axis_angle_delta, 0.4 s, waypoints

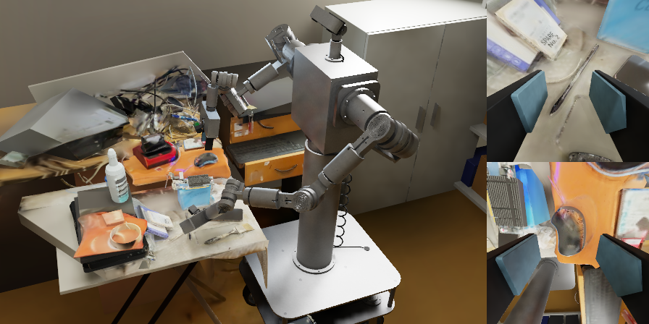R 399 -243 203, 14 -1 -99, -9 -100 -1, 60. L 553 43 56, 29 -64 -71, -91 -41 -1, 45. Camera 872 1472 1322, -28 -77 -56, -94 34 0

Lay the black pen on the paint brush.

right position: 0.1 0.0 0.0; rotation: -0.02 -0.55 -0.84 0.3; gripper: 6.1
left position: 0.0 -0.6 -3.0; rotation: 0.05 0.87 0.49 0.1; gripper: 4.4
